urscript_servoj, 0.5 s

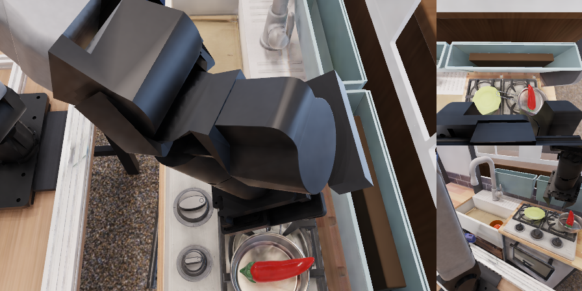R joints -26 94 71 -35 -15 -23, 353 -145 107, 56 1 -83, 1 -100 0, 47. Camera 299 -272 506, 3 45 -89, 100 -7 0
servoj([-0.4624, 1.6488, 1.2415, -0.6178, -0.2614, -0.3991])
rq_move(94)

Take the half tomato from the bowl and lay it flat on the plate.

servoj([-0.2500, 1.5225, 1.0796, -0.5978, -0.1096, -0.2067])
rq_move(97)
